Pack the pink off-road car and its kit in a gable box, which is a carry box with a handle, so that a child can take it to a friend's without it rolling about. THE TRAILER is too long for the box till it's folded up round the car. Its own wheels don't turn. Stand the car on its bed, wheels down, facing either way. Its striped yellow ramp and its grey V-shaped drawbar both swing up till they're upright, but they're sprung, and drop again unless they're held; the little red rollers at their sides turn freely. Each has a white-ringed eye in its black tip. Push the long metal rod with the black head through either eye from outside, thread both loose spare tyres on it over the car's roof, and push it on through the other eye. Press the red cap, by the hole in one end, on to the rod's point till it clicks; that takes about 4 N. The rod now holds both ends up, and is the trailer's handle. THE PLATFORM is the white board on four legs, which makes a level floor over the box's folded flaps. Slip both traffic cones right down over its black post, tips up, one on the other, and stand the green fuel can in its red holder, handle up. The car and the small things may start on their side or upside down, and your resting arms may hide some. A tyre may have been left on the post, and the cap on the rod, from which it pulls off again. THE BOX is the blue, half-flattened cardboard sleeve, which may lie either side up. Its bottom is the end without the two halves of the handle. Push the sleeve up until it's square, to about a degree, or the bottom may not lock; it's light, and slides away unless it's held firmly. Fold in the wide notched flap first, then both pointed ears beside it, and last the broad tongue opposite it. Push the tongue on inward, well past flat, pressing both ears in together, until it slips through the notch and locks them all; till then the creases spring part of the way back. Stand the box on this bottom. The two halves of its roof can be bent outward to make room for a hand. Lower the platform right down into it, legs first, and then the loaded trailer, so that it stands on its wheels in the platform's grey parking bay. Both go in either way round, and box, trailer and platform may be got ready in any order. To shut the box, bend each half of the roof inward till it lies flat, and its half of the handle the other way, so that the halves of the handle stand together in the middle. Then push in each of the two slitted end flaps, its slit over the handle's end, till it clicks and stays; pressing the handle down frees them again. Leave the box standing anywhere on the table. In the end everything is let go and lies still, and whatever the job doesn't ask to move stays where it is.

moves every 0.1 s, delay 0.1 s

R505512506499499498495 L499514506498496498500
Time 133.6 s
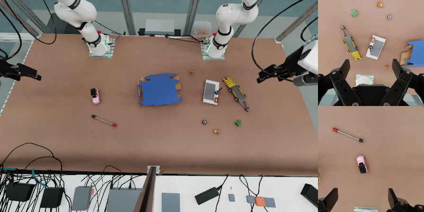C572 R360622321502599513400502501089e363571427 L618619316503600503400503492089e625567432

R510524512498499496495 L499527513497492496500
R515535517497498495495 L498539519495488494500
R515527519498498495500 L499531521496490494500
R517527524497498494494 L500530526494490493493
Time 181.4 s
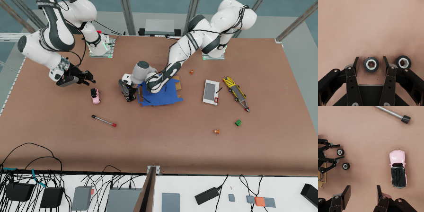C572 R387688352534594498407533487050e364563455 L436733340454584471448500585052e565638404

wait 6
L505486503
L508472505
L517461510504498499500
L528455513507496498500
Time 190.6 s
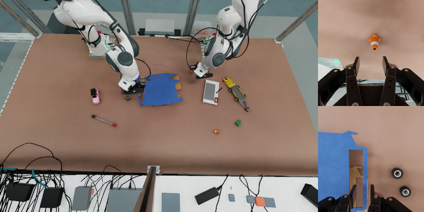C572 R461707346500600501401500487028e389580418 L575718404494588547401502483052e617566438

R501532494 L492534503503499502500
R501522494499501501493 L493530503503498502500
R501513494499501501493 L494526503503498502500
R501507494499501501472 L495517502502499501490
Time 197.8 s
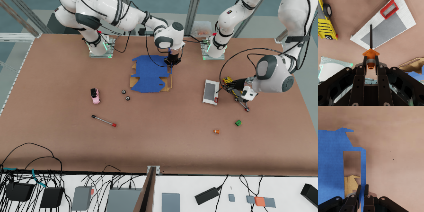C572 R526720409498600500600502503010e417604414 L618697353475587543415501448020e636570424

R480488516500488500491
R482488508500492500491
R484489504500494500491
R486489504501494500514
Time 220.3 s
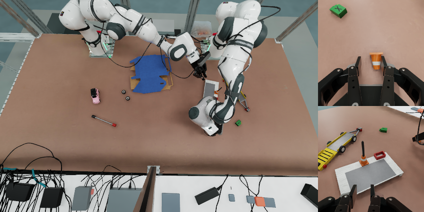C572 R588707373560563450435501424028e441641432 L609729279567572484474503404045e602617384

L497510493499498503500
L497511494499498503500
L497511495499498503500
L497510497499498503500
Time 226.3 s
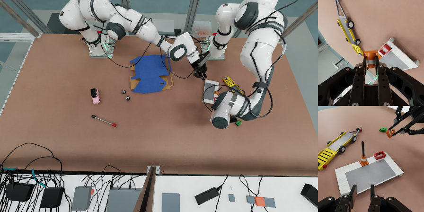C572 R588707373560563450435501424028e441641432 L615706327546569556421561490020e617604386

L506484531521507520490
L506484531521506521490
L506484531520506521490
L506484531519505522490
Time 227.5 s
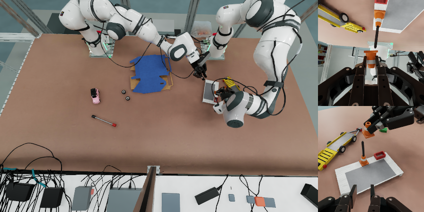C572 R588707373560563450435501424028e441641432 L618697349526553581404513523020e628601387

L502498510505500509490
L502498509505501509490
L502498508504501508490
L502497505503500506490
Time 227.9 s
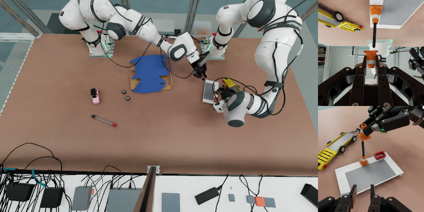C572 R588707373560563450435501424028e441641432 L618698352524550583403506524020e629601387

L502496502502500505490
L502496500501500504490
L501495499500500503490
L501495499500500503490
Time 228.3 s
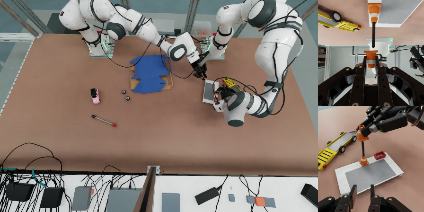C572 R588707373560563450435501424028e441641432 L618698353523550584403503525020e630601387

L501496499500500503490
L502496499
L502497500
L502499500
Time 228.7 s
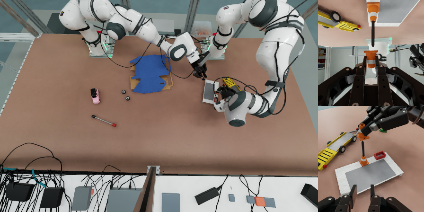C572 R588707373560563450435501424028e441641432 L618697353522550584403501525020e631601388

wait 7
L499502500501499500490
L498503501
L498505502502498500490
L497506502503497501490
L497513502503497501490
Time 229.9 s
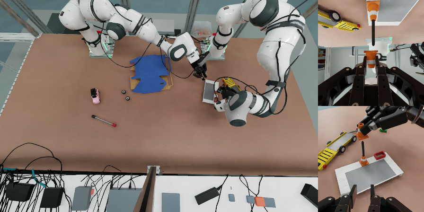C572 R588707373560563450435501424028e441641432 L619697353521550584403500525020e631601388

L497519501503497501490
L498526500502497500490
L497531499
L497533497
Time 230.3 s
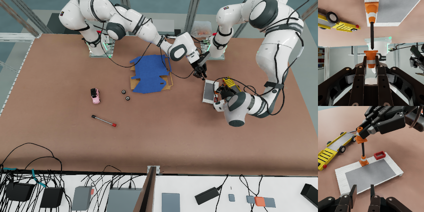C572 R588707373560563450435501424028e441641432 L618700355521548585403499524020e632602387

L497534497
L498540496
L498546495
L499544495
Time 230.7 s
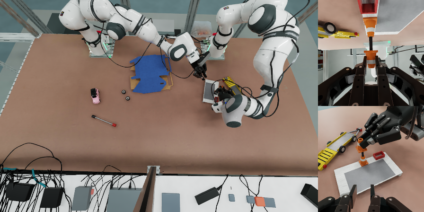C572 R588707373560563450435501424028e441641432 L618708355519548586403497523020e632606385

L499540495
L500528493
L500518491499500497490
L501511489498500497514
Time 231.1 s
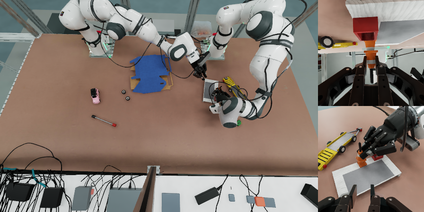C572 R588707373560563450435501424028e441641432 L618717357517547587402496522020e633611382

L501508489498501497500
L501508489498501497500
L501508490498501497492
L501508492499501497486
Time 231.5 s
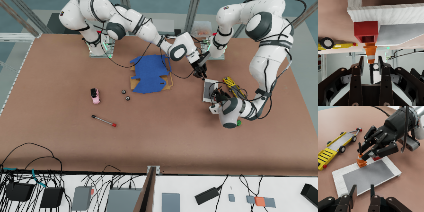C572 R588707373560563450435501424028e441641432 L617718356517548586402496522033e632612382

L502508494499501497488
L502506497
L502503499
hold
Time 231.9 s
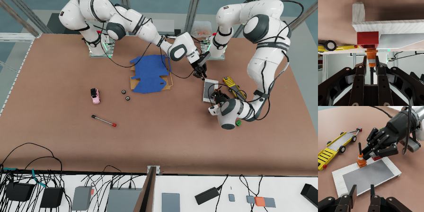C572 R588707373560563450435501424028e441641432 L617720354519548586403499522020e631613381

L502498500
L501497500
L501497501
L501497502
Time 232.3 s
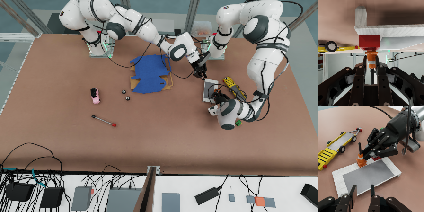C572 R588707373560563450435501424028e441641432 L618720353519548585403499522020e631614381

L501497502501500500520
L501497502501500500520
L501497502501500500518
L500498501
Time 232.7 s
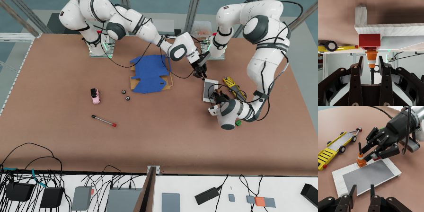C572 R588707373560563450435501424028e441641432 L618720354520548586403499523038e631614381

hold
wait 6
L498492487
L495485474
L492481462
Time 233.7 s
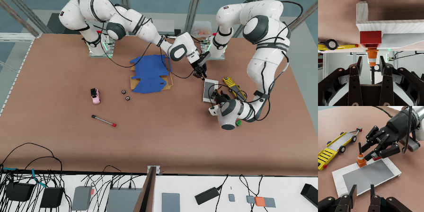C572 R588707373560563450435501424028e441641432 L618718353520547586403500522040e631615381

L491488466
L494495465497500506500
L500500465494500510500
L507503467490500515500
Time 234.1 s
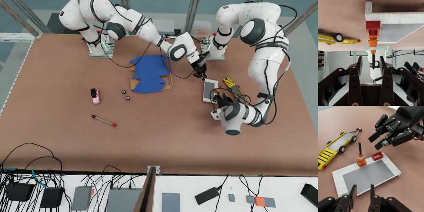C572 R588707373560563450435501424028e441641432 L617711343518550585402500521040e629617380

L512503470486500519500
L515504474483500521500
L516501479482500523500
L515499485481501522505
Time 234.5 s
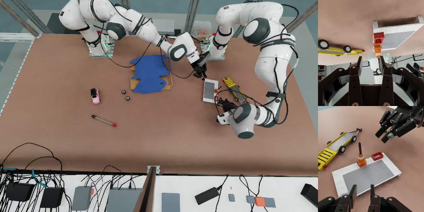C572 R588707373560563450435501424028e441641432 L621713332510564577403488522040e633615381

L513498489481501522505
L510498491480502522506
L509498493480502521500
L508498493480503520500
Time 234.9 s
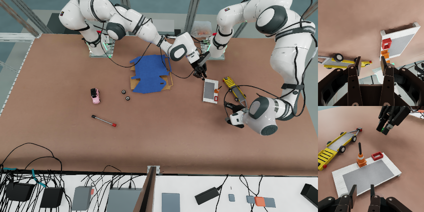C572 R588707373560563450435501424028e441641432 L628713324497579562407475528046e643605387

L508499493479503520500
L508499492478503519500
L509499491478503519500
L510498491477503518500
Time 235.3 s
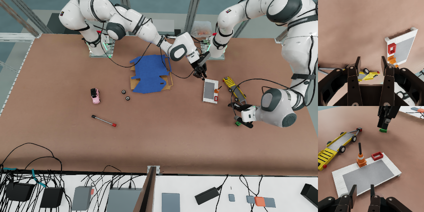C572 R588707373560563450435501424028e441641432 L633713318484589544414466537046e650597394

L510497490477503517500
L510497489476503515505
L509497488476504514505
L509497488475504513505
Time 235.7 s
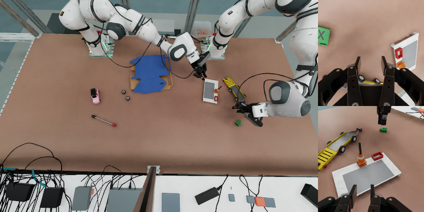C572 R588707373560563450435501424028e441641432 L638713312472593523421464549049e656591402

L510497487475504513500
L511496487475503512500
L513496487474503511500
L514496486474502510500
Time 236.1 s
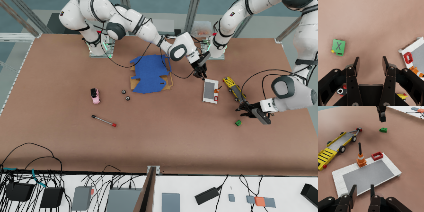C572 R588707373560563450435501424028e441641432 L643712306461592501427468561051e662589408

L514496486474502509500
L513497485473502508500
L512499483473502508500
L510502483472501508506
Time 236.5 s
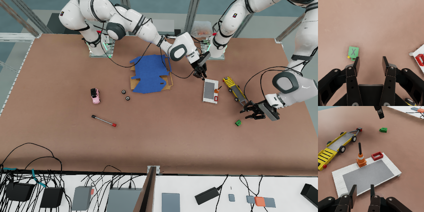C572 R588707373560563450435501424028e441641432 L649710301454586479432481571051e669589414

L509503483472500508506
L506508485478499507505
L504511488485499506500
L501511489490499505500
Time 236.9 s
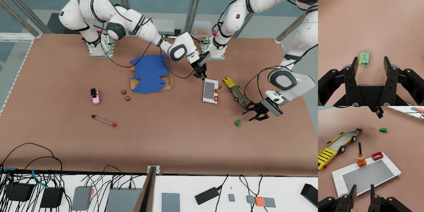C572 R588707373560563450435501424028e441641432 L653711297449577461434495575057e680594419

L499509489493498503500
L500506489494498503500
L502504489494498502500
L503504489494498502500
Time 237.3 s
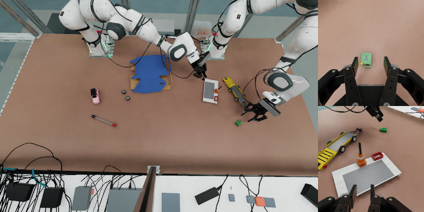C572 R588707373560563450435501424028e441641432 L653715296448574458435497576057e684599419

L504504489495498502500
L503503491496498503500
L502502492496498503500
L502501493496498502500
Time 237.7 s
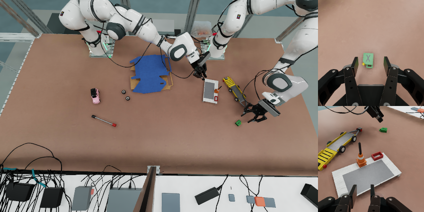C572 R588707373560563450435501424028e441641432 L653716295448573456435499576057e685601419

L502500494497498502500
L502499494497498502500
L502499494497498502500
L501499495497499502500
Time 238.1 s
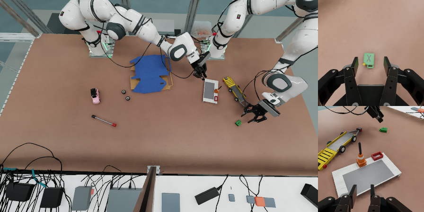C572 R588707373560563450435501424028e441641432 L654717294448573455434499575057e686602419

L500499496
L500500498
L500499499
L499499499
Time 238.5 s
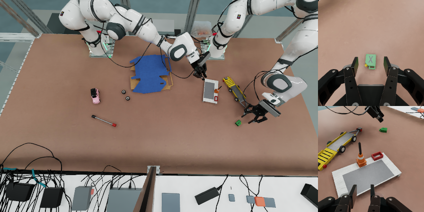C572 R588707373560563450435501424028e441641432 L654717293447571453434500575057e687603419

hold
hold
hold
hold
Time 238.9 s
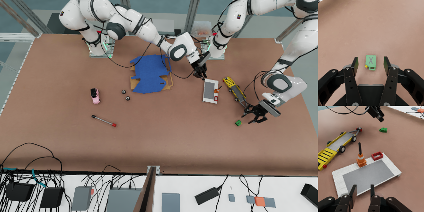C572 R588707373560563450435501424028e441641432 L654716293446570453434500575057e688604419

hold
L500514501
L499528500
L498539499
L496547498
L495542495
L496534493
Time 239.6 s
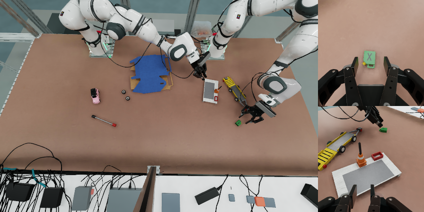C572 R588707373560563450435501424028e441641432 L653725294447570453433499575057e689608417

L498522493500502499492
L501512495500502498492
L502507497500502497493
L502505499501502497500
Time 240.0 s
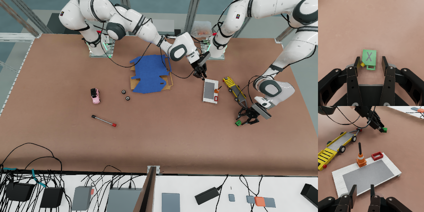C572 R588707373560563450435501424028e441641432 L652730292446569452433499574049e691614415

L501505500501502497500
L501505500501502497500
L501505501501502497500
L501504501
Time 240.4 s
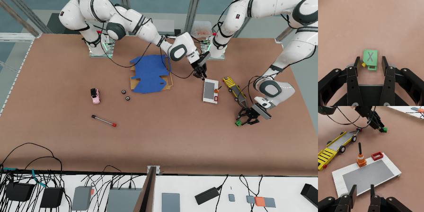C572 R588707373560563450435501424028e441641432 L652731292446570453434500575049e690614414

L501502501
hold
L501499501501499501492
L500499501501499501492
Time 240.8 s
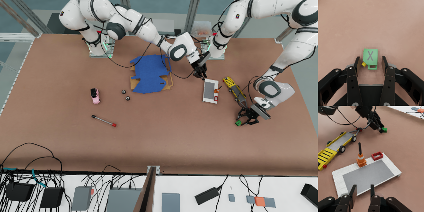C572 R588707373560563450435501424028e441641432 L652732292447571453435501576049e690614413

L500499501501499501493
hold
hold
hold
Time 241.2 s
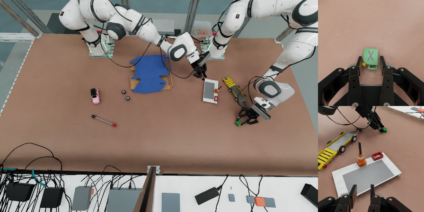C572 R588707373560563450435501424028e441641432 L652732292447571453434500575041e690614413

hold
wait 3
L500499501500500500460
L500499501500500500460
L500499501500500500461
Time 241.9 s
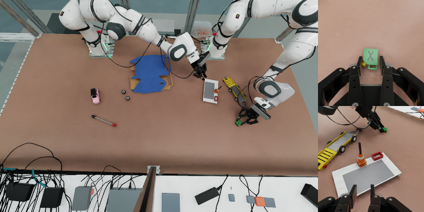C572 R588707373560563450435501424028e441641432 L652732292447571453434500575036e690614413

L500500501500500500468
L500500501500500500468
L500500501500500500468
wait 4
L498488503502499501490
L496477505503498501490
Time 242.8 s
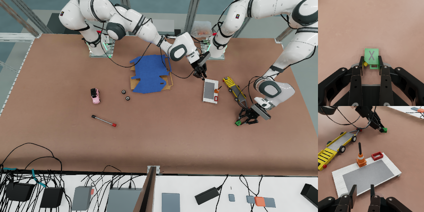C572 R588707373560563450435501424028e441641432 L653732292447571453434500575033e690614414

L492475510509493504490
L488476515514489506490
L484481521518485507490
L482486522519483507490
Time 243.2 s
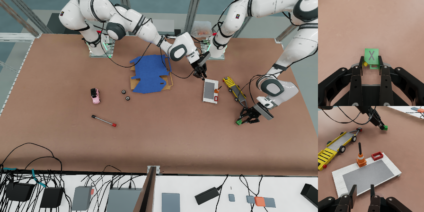C572 R588707373560563450435501424028e441641432 L651727293446572456429490570033e688609414

L481489522520482507490
L481491522521482506490
L483492521521482506490
L484491520520481505490
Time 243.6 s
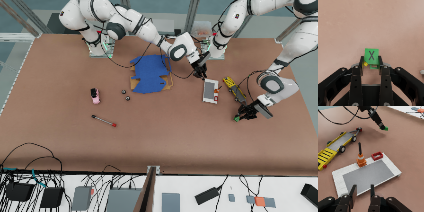C572 R588707373560563450435501424028e441641432 L646724300447576462421470553033e681600414

L484490519520481505490
L484490519519481504490
L484490519519481504490
L483490519519480504490
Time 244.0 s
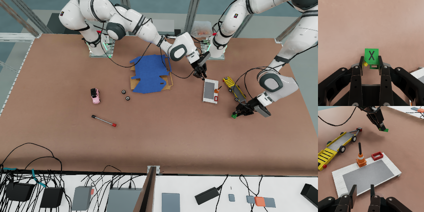C572 R588707373560563450435501424028e441641432 L642723305448580469415456530033e673593414

L483490519519480503490
L483489518519480503490
L483489518518479503490
L483488517518479503490
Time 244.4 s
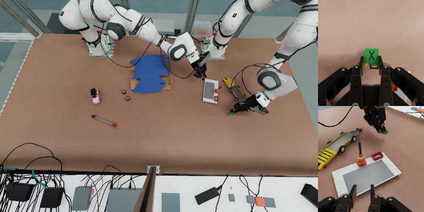C572 R588707373560563450435501424028e441641432 L637721311450583476414449503033e665587413

L482488518517479502490
L482488518517479502490
L481488518517479501490
L481488518517479501490
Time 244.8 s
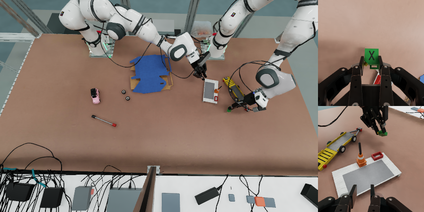C572 R588707373560563450435501424028e441641432 L633719317452586483417449475033e658582414

L481488517516479501490
L481488517516478501490
L481488517515478501490
L481488517515478500490
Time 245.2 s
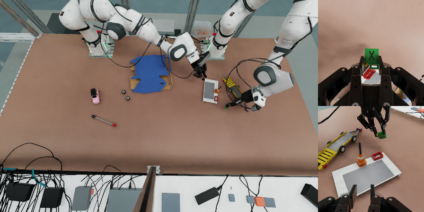C572 R588707373560563450435501424028e441641432 L628718323455589490426457449033e651578416

L480488517515478500490
L480488517515478500490
L480488517515479499490
L480488517515479499490
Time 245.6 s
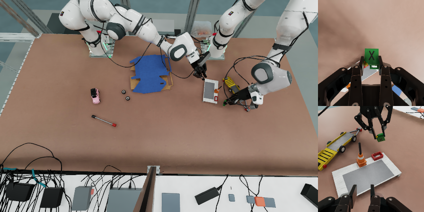C572 R588707373560563450435501424028e441641432 L624716329457590496440468426033e645575418

L481489516515479498490
L482489516515479497490
L484491515515479496490
L486493515515480495490
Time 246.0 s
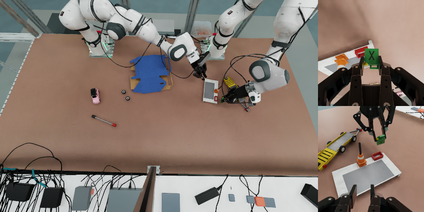C572 R588707373560563450435501424028e441641432 L618713334458591502459484410033e641573420

L487495514513482495490
L487497513511485496490
L490498510507490497490
L493502507503495498490
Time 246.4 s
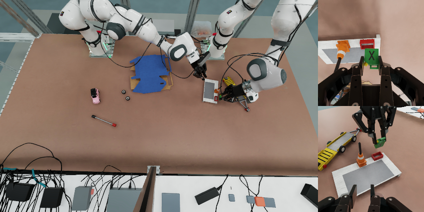C572 R588707373560563450435501424028e441641432 L615712338461592508478499403033e638572421

L496504504
L497506502
L497508500
L496509498
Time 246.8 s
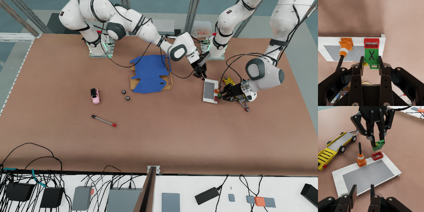C572 R588707373560563450435501424028e441641432 L614714340461592510481502402033e637572421

L495511497
L495509496
L495508495
L495506494
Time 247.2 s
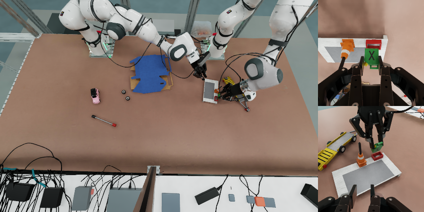C572 R588707373560563450435501424028e441641432 L614715342462592509481502402033e637572421

L495506493
L495506493
L495506493
L495505494
L496504496
